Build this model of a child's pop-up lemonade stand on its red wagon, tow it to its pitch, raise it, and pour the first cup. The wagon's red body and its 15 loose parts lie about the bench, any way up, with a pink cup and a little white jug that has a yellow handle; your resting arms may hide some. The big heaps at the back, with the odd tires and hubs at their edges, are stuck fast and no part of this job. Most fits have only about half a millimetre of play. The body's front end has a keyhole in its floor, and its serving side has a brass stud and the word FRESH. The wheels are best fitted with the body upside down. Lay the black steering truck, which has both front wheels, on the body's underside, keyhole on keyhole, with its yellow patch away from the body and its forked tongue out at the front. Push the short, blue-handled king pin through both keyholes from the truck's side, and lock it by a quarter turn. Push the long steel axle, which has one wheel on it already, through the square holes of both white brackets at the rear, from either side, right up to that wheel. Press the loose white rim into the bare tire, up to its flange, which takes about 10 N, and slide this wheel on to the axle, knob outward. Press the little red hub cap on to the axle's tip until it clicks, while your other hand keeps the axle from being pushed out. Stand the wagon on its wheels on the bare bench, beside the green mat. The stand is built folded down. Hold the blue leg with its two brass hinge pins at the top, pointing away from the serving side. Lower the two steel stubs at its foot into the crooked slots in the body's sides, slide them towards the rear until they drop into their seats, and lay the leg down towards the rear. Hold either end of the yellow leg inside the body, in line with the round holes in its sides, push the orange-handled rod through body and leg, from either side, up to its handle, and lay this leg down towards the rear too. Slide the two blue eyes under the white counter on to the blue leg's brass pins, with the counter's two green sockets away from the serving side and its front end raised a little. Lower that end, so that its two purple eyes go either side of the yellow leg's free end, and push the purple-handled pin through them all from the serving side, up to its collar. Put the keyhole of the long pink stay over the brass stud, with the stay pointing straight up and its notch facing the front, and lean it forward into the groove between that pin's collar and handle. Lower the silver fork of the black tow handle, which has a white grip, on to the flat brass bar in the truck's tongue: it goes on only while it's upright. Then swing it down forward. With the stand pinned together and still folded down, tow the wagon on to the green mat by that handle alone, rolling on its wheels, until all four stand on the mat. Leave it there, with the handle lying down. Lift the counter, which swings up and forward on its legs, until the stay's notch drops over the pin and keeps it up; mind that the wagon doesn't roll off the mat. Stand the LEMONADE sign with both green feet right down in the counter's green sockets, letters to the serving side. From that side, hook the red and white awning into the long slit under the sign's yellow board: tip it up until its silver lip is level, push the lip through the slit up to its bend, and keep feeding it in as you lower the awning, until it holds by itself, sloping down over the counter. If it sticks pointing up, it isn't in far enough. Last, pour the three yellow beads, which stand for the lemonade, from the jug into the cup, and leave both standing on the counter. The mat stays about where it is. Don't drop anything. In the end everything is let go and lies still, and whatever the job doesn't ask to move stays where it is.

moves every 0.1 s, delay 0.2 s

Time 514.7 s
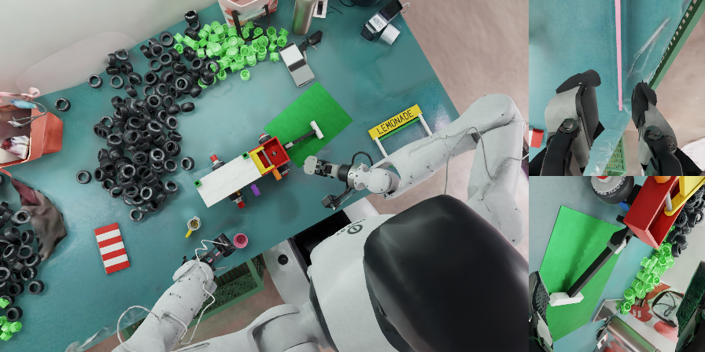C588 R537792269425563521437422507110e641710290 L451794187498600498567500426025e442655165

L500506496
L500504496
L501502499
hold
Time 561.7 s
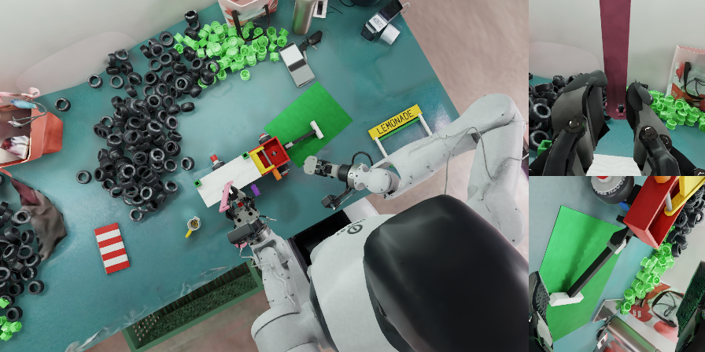C588 R537792269425563521437422507110e641710290 L472750249449470581586485549015e523738128

L505536491491500499490
L505537491491500499490
L505536491491500499490
L505536491491500499490
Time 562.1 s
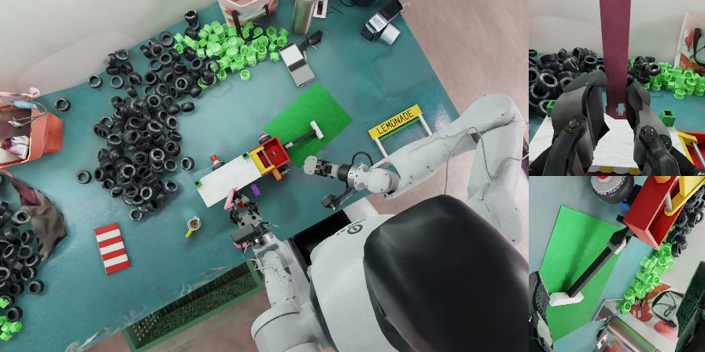C588 R537792269425563521437422507110e641710290 L474765246449481584586490550015e524737127

L505536491491501499490
L505534492491501499490
L503522494494500499490
L503518495496500499490
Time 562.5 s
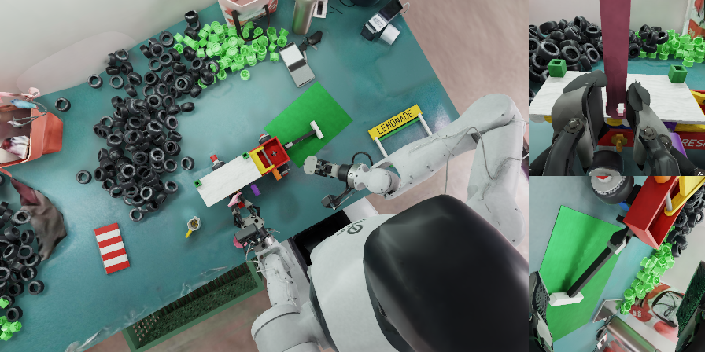C588 R537792269425563521437422507110e641710290 L475778242449492586586496551015e523736126

L503518496497500500490
L503517496497500500490
L502514498497500499490
L502511498
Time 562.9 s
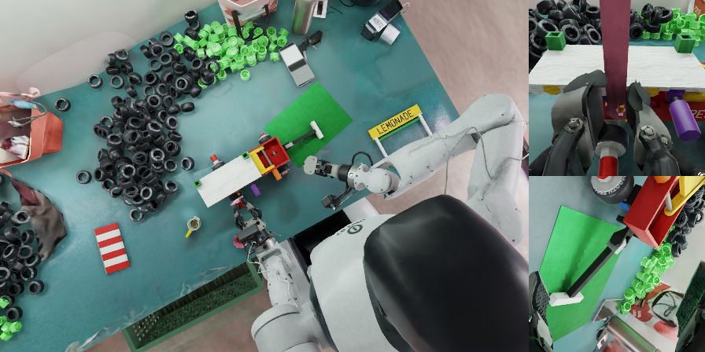C588 R537792269425563521437422507110e641710290 L476785240449496586586498551015e523737127

L502509499498500500490
L502509499
L501508499498501500490
L501508499
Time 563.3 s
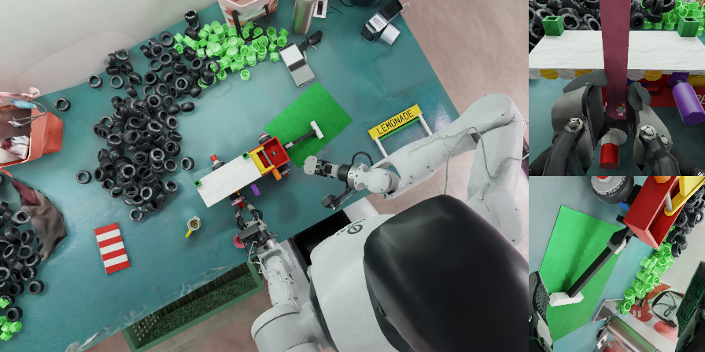C588 R537792269425563521437422507110e641710290 L477789240449499586586499551015e523737127

L501507499
L501505499
L501502500
hold
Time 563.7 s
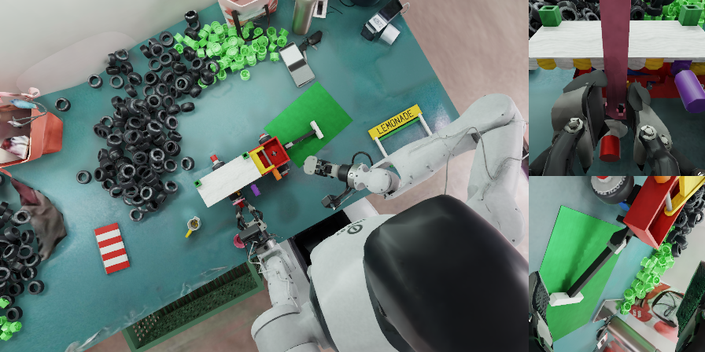C588 R537792269425563521437422507110e641710290 L477791239450500586586500550015e523737128

hold
L499502503
L499502506499500499490
L499502508
L499501508
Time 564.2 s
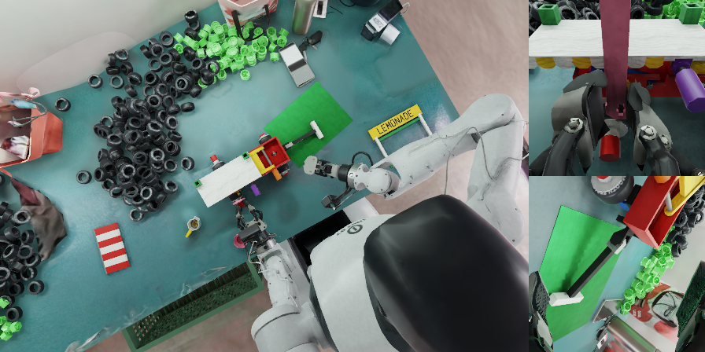C588 R537792269425563521437422507110e641710290 L477792240450501586586499550015e523738128

L498502508
L499502505500500499490
L500501502
hold
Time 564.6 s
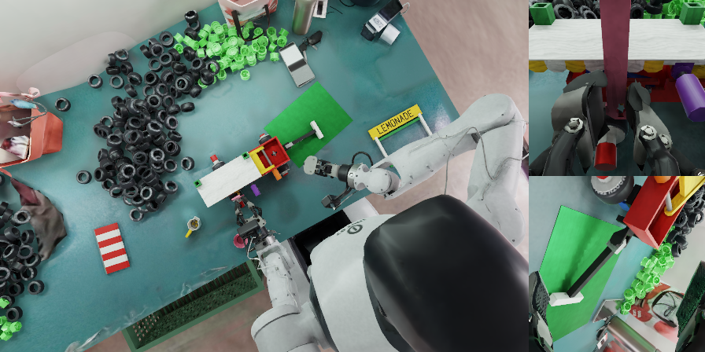C588 R537792269425563521437422507110e641710290 L476792243450501586586499550015e522739130

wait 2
L499500502501501500490
L499500503502501501490
L498500503
L498501503
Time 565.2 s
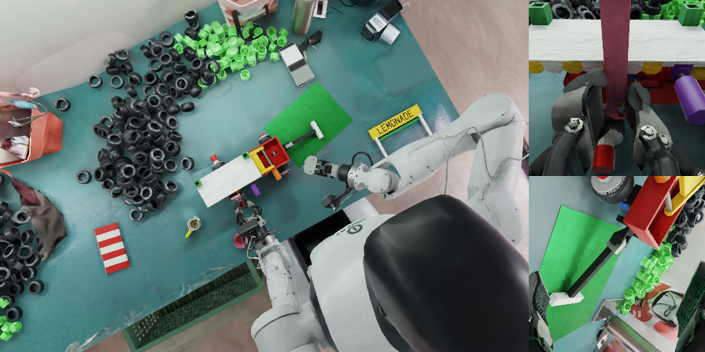C588 R537792269425563521437422507110e641710290 L476792243451500587587498549015e522740130

L497500503
L497500503
L498500503
L498500503
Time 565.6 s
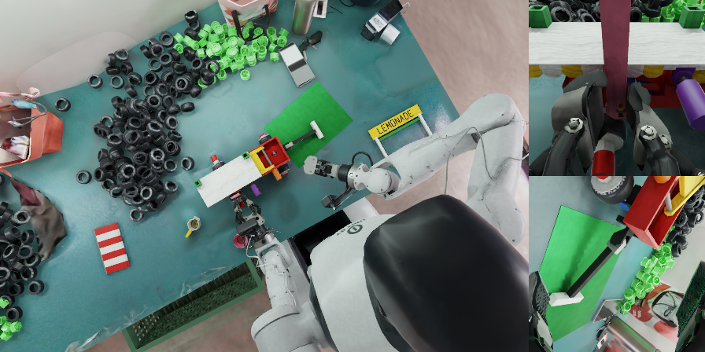C588 R537792269425563521437422507110e641710290 L476792244451499587587498549015e521740131

L498500504
L497500504
L497500504
L498500503
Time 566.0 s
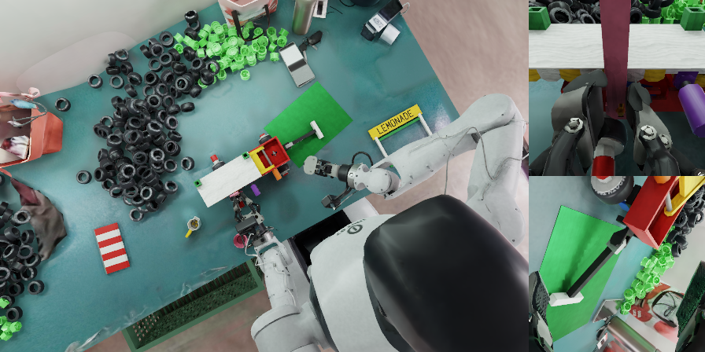C588 R537792269425563521437422507110e641710290 L475792246451499587587498549015e521741132

L498500502
L498500502
L499500502
L500500500
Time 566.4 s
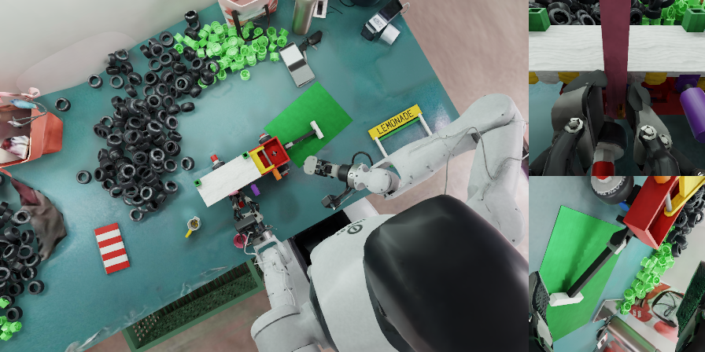C588 R537792269425563521437422507110e641710290 L474792247451499587587498549015e521741133

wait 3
L501500501496500506490
L502500502493500512490
L503500503492500514490
L503500503492500515490
L503500503492500514490
L503500503492500514490
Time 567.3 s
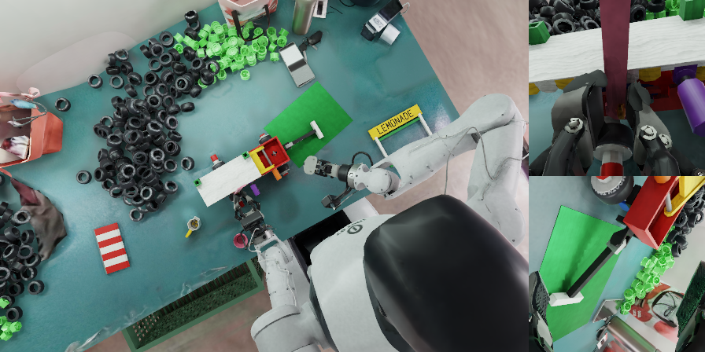C588 R537792269425563521437422507110e641710290 L476792247450499587585522549015e520742133

L503501502492500514490
L503501503492501514490
L503501503492501514490
L503501502492500514490
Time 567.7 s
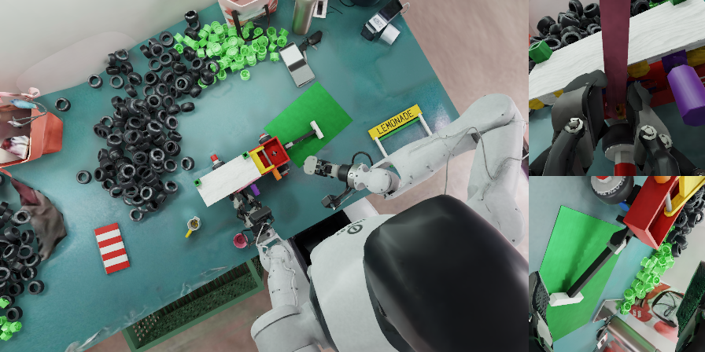C588 R537792269425563521437422507110e641710290 L477792248451499587578545544015e519742133

L503502502492500514490
L503502503492500514490
L502502502492500514490
L502503502492500514490
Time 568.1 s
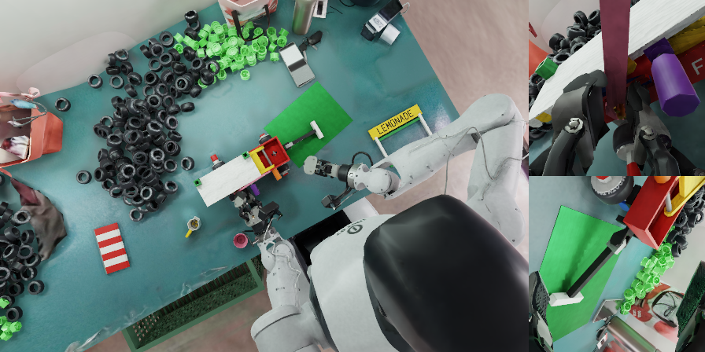C588 R537792269425563521437422507110e641710290 L478793249451499587566566537015e519742134

L501502502495500508490e508501504
Le508500503
hold
hold
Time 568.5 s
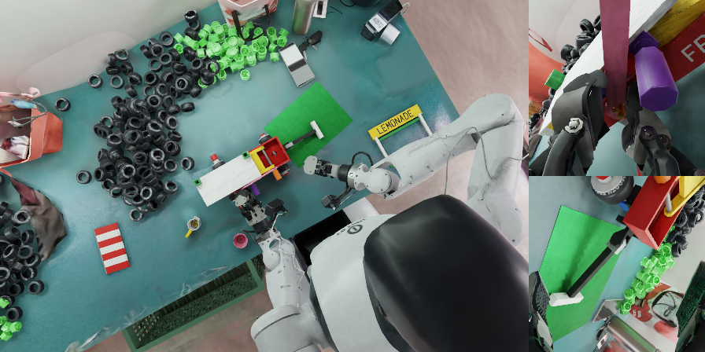C588 R537792269425563521437422507110e641710290 L479793250451500587557576532015e520743135

hold
L501501500499500503490
L502501500497500505490
L501501500496500506490
L501501500496500506490
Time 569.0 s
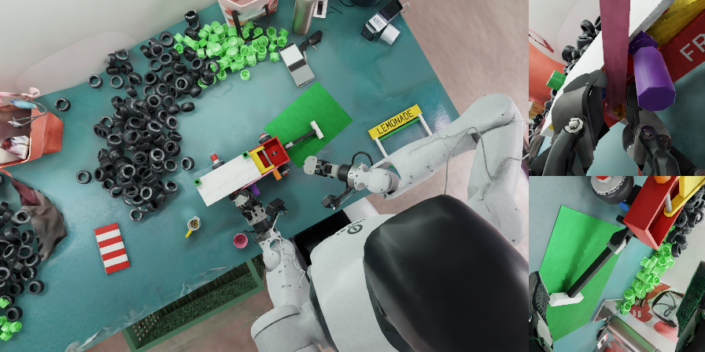C588 R537792269425563521437422507110e641710290 L479794250451499587554579531015e521743135

L501500499498500503490e509499502
Le508499502
hold
hold
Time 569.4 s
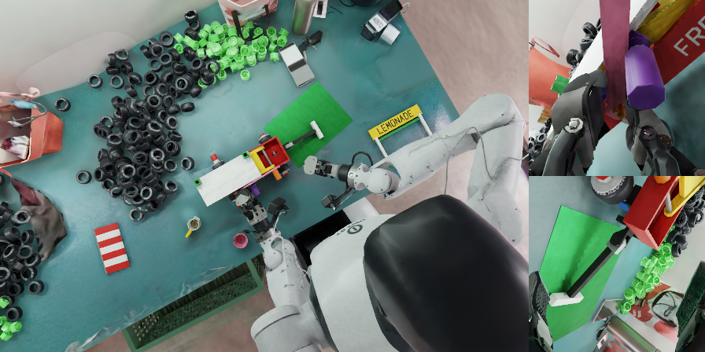C588 R537792269425563521437422507110e641710290 L480794250451500587550582528015e522743135

hold
L500500500500500500514
L500500500500500500510
L500500500500500500507
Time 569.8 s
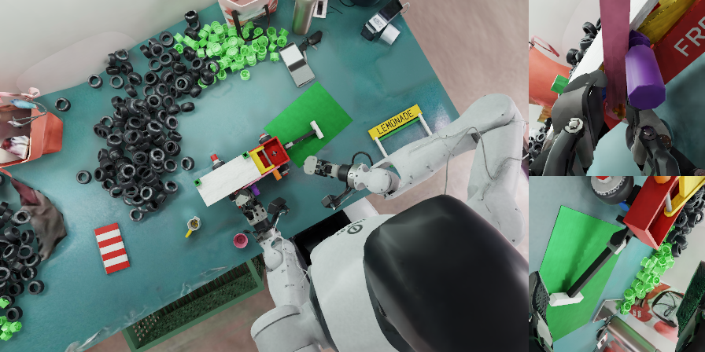C588 R537792269425563521437422507110e641710290 L480794250451500587550582528016e523742135

hold
hold
hold
hold
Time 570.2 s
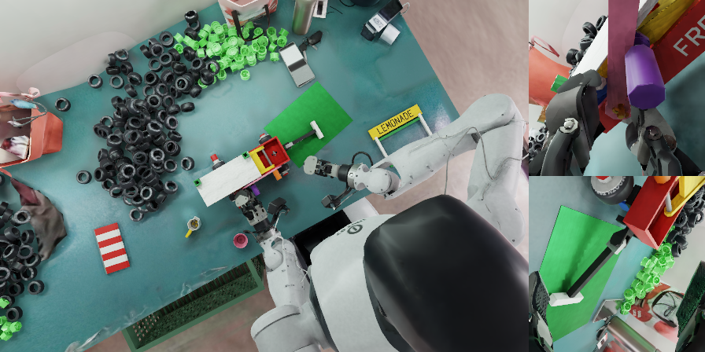C588 R537792269425563521437422507110e641709290 L480794250451500587550582528024e523742134

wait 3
R501503509494502498460 L507500486
R501506517489505495460 L513499473
R499502520493505496460 L512501475
R498500516492505497460 L497490486497503493526
R500503515488506494470 L483478492495505487526e495479470
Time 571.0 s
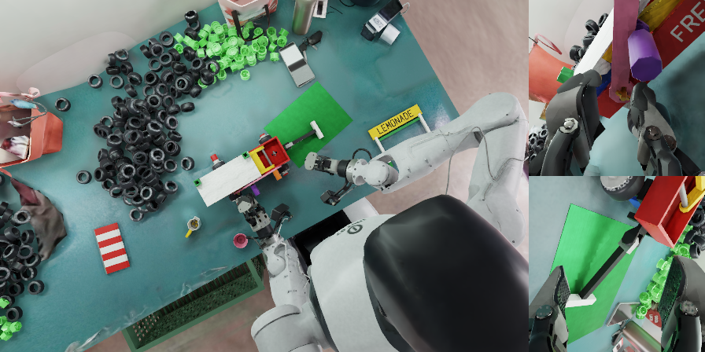C588 R538794273429568518434427518066e642708290 L483793242451500587550582528024e524739130

R499501514493505496485 L484478494497503492517e497484479
R497500514493506496500 L484482497496502491500
R500504512488508493500 L482484499493503486500
R497501517488508493500 L478476500493503486500
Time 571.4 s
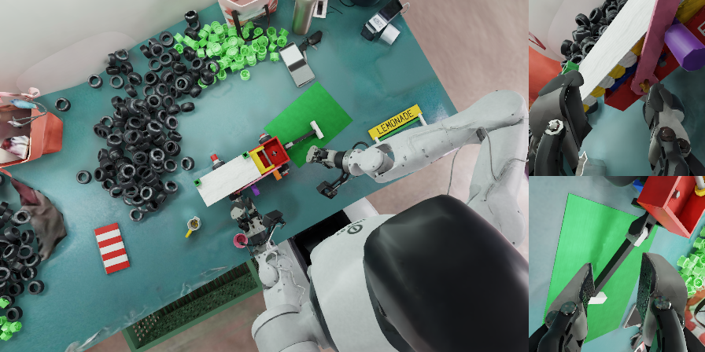C588 R539796277437577512430437535036e642706291 L478788241457515589565573519049e521732121

R497501517489509493500 L481477501493504486500
R497501517489510493500 L480477502493503486500
R498502516489510492500 L479478501493502486500
R498502517490510491500 L479477501492502486500
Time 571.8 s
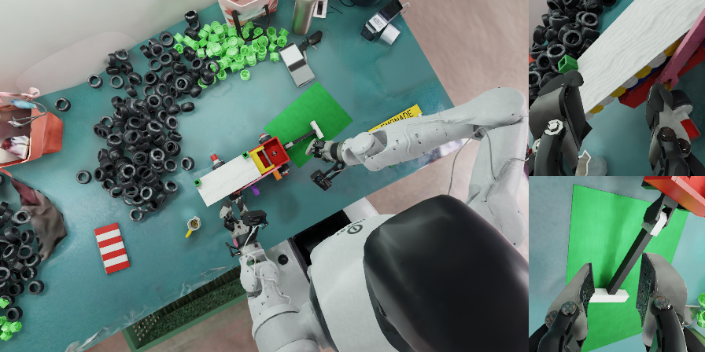C588 R539798282447585504430454555036e639705292 L470780241467535588581557508049e515728116

R498502517490510491500e488504502 L479477501492502486500
R498502517490510491500e487505502 L478475503492501487500
R499504515490511491500 L477477503491500488500
R498505515491511490500 L476476504492500488500
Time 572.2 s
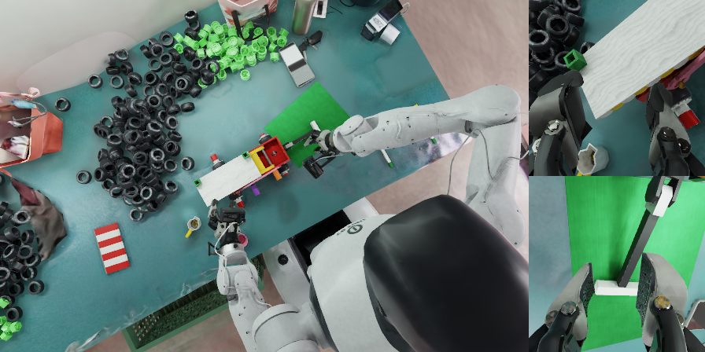C588 R539799288459591498433472569036e635705294 L463774241478551584592539500049e508728116

R498505516492511489500 L476476504492499488500
R498504522493511490500 L475475504491499489500
R498505524494510491500 L477477504491499490500
R498503518496507494500 L482485502494499494500
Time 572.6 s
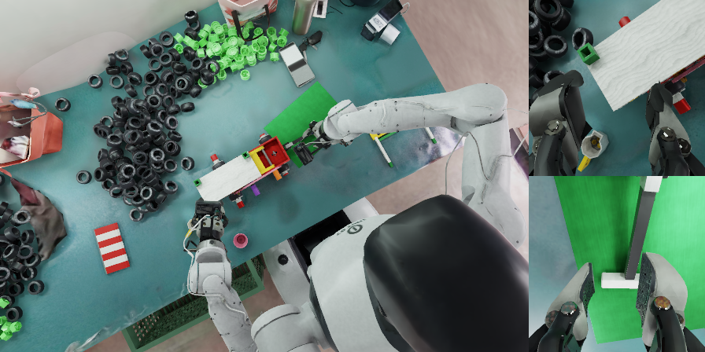C588 R540802294474596489444495583036e627706295 L455765241493567574599515496049e495733123

R498500508499503498500 L485488502496499496500
R499499503 L487490501496499496500
L487490501497499497500
L490493501497499498500
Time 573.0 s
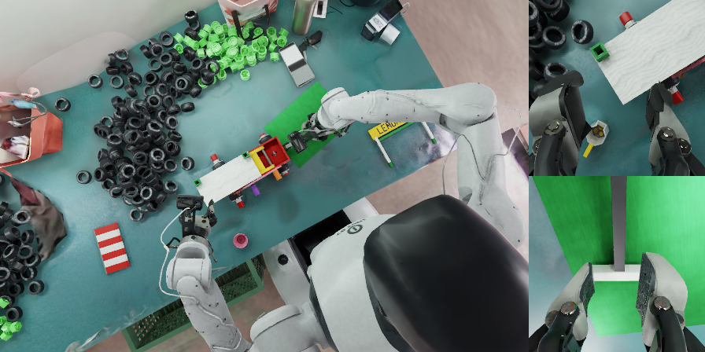C588 R539803298478597487450500586036e622706295 L449760242498573568600506496049e483734129

L491494501498500498500
L493494501498500498500e483489499
L493496499498499498500e482486497
L494496499498500498500
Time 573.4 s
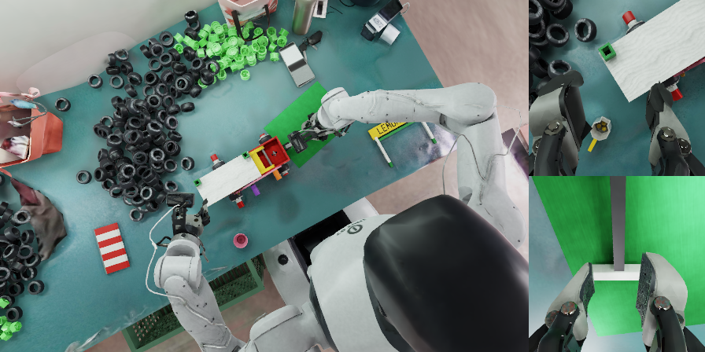C588 R539803299478597487450500586036e622706296 L446757242501575566600502497049e477732131

L494497499497499498500
L494497500
L497499501e492491497
Le494492496
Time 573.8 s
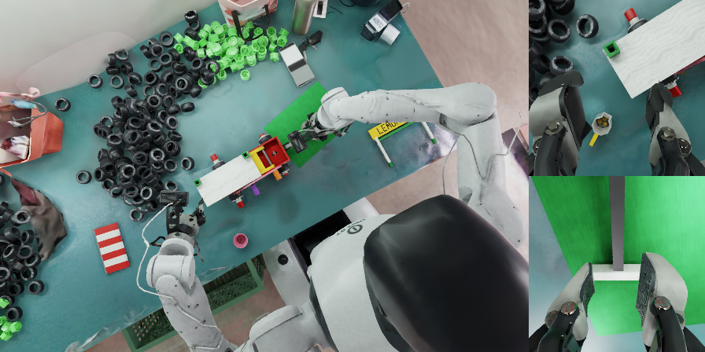C588 R539803299478597487450500586036e622706296 L444755242502577564600500497049e472728130

L500502498
L501502499
hold
hold
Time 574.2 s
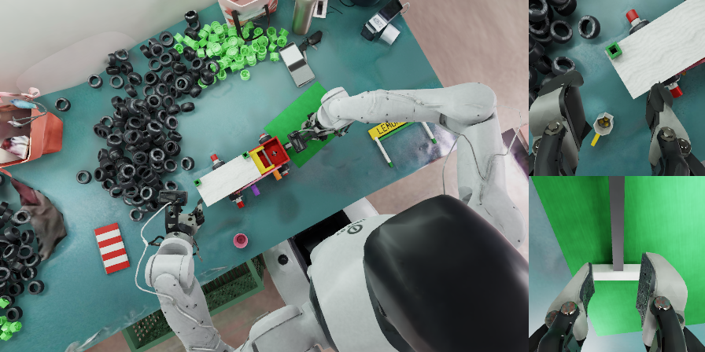C588 R539803299478597487450500586036e622706295 L444755242502577564600500497049e470726130

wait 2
R498509498
R496517496
R497520494
R500515495
R500512496
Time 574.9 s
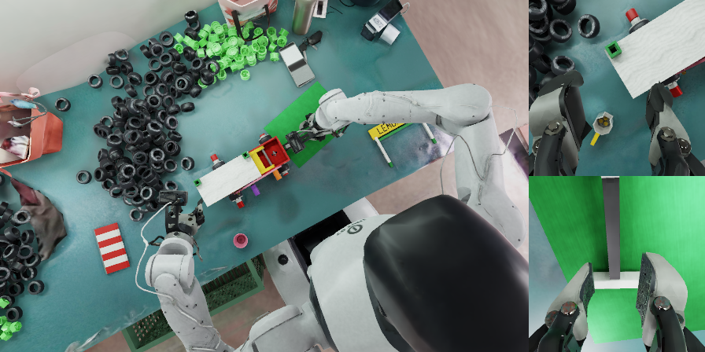C588 R537807298478597488450500586036e620708295 L444755242502577564600500497049e470726130

R500511496
R500511496
R500510497
R501507497
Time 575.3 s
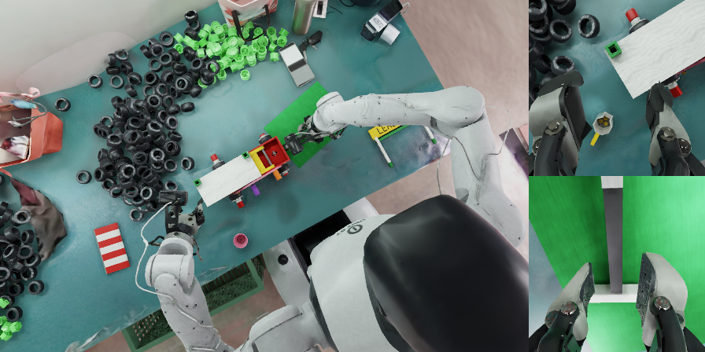C588 R537811298478597487450500586036e618710294 L444755242502577564600500497049e470726130

R501507497
R500508498
R500509497
R501506497499499499464
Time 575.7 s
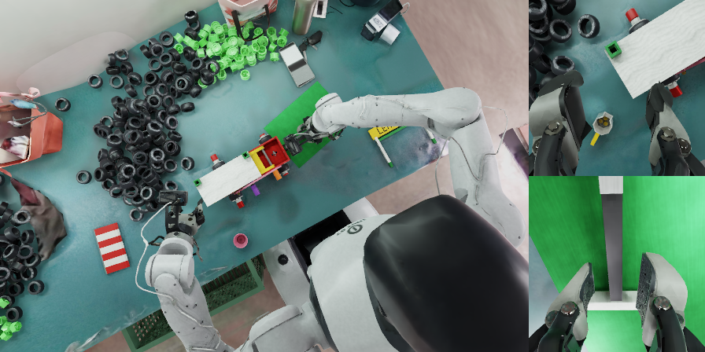C588 R536813298478597488450500587036e617711294 L444755242502577564600500497049e470726130

R502504497499499499464
R502502498500500500478
R502502498500500500489
R502502498499500500489
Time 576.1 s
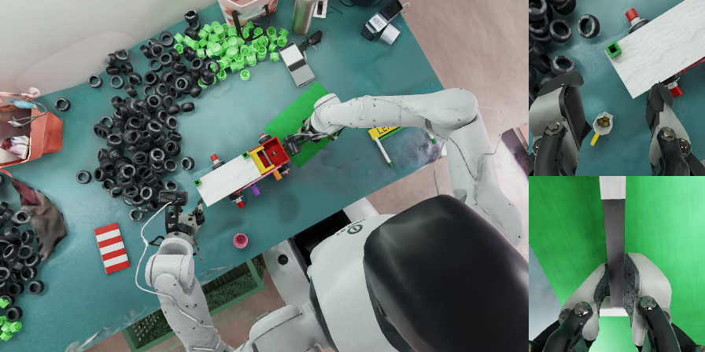C588 R536814297478597487449500586012e616712294 L444755242502577564600500497049e470726130

R502502499499500500489
R502502499
R502502499
R502502499
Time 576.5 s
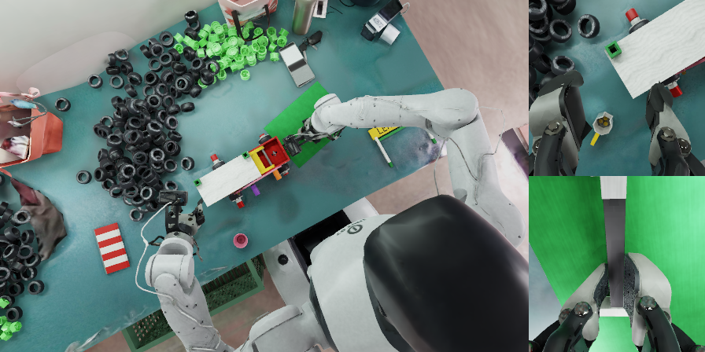C588 R536814297478597487449500586012e616712294 L444755242502577564600500497049e470726130

R502502499
R502502499
R502502499
R502502499
R502502499
R508497506504498494490
R515493513507495488490
R517491520507493488490
R517492523506494491490
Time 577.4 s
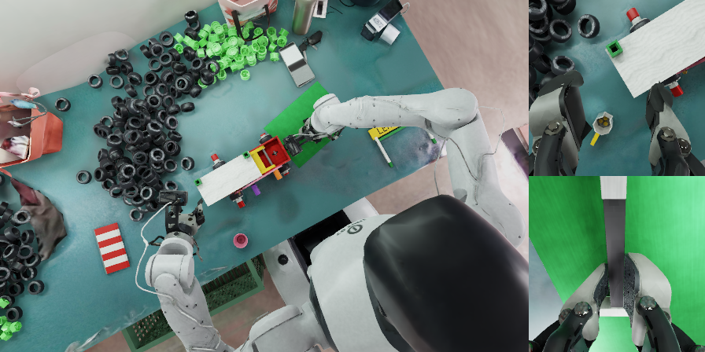C588 R539813299486599490447501585012e615710294 L444755242502577564600500497049e470726130

R520496524504495495490
R521499524502495499490
R522500526501496500490
R523500527501496499490
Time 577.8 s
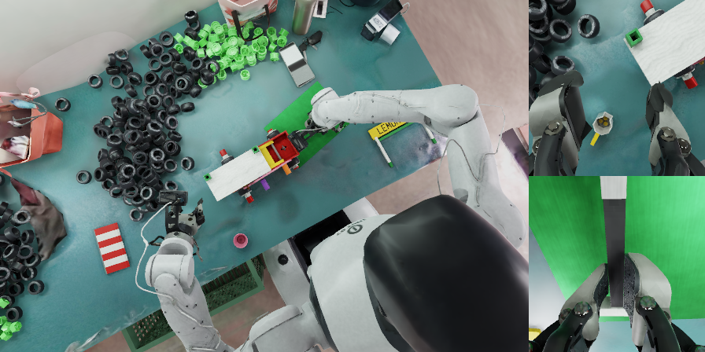C588 R546811307494600494439501579012e615707295 L444755242502577564600500497049e470726130

R521500526501496499490
R521500526501497499490
R521500527502497499490
R522500528502496500490
